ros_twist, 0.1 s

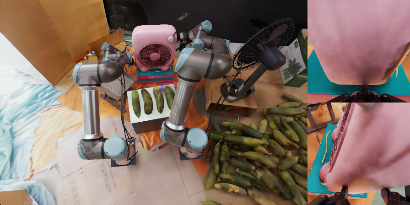R 776 -233 339, 34 53 -78, 91 3 42, 61. L 772 116 159, -7 -71 -70, -100 4 5, 0. Camera -196 16 1249, 46 -2 -89, -9 -100 -2

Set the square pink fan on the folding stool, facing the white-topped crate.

right_twist: {linear: {x: 0.000, y: 0.000, z: 0.000}, angular: {x: 0.00, y: 0.00, z: 0.00}}
right_gripper: {position: 0.062}
left_twist: {linear: {x: 0.000, y: 0.000, z: 0.000}, angular: {x: 0.00, y: 0.00, z: 0.00}}
left_gripper: {position: 0.000}
